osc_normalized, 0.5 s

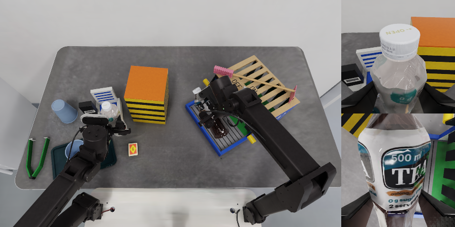R 338 -143 181, 26 16 -95, 60 -80 3, 62. L 312 227 210, 90 -3 -44, -3 -100 1, 54. Camera 2 8 893, 43 1 -90, 2 -100 0

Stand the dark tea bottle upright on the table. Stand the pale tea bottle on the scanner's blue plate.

[-0.077, 0.190, 0.063, 0.216, -0.297, 0.098, 0.52, 0.268, 0.283, -0.024, 0.004, -0.005, 0.266, 0.70]
